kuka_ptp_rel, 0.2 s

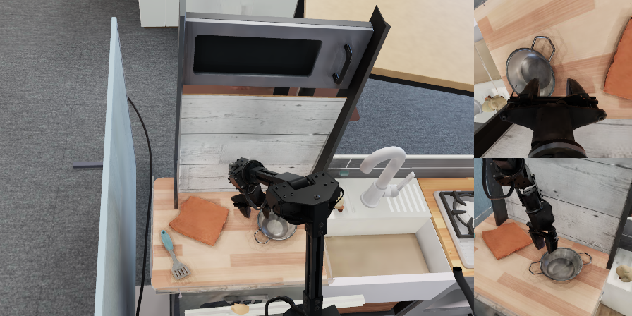R joints 16 25 22 -22 56 49, 289 34 44, -12 -37 -92, 30 87 -39, 41. Camera -196 252 913, 59 -17 -79, -11 -99 13

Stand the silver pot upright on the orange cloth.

PTP_REL {A1 -0.04, A2 0.84, A3 0.08, A4 -0.26, A5 -0.85, A6 0.42}
GRIP(40.1)
